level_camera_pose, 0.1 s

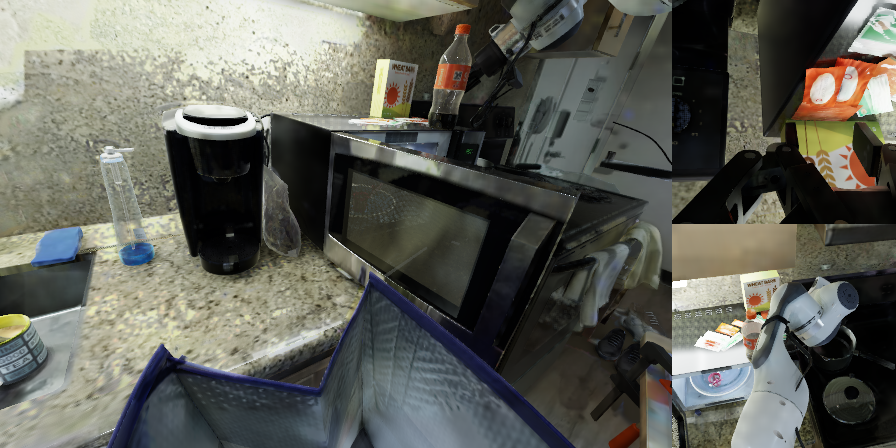R 328 6 929, -57 73 38, -63 -9 -77, 44. Camera 365, 3 43 90, 100 -7 0
R582502482443573538437491423044

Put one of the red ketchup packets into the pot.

R576504484441573535439489421044
